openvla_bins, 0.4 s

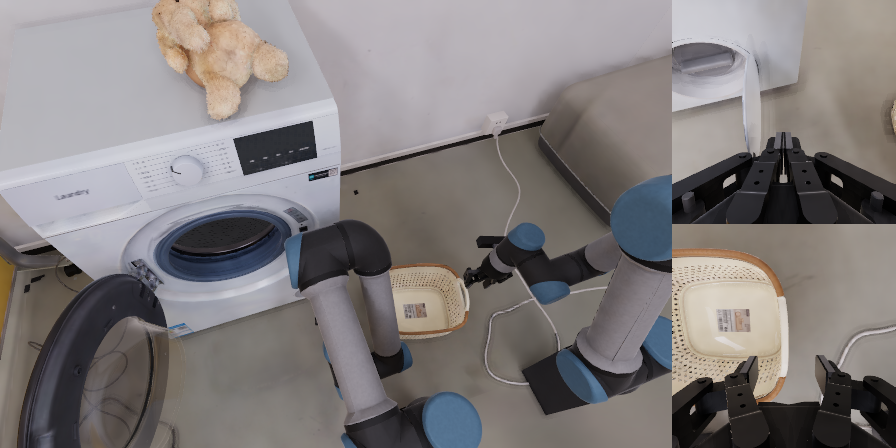R 432 183 1214, -14 53 83, 99 2 15, 51. L -7 294 1314, -4 -11 99, 100 -4 3, 1. Camera 1371, 0 -53 -85

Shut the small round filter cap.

128 128 128 128 128 128 154 110 131 126 128 128 128 0
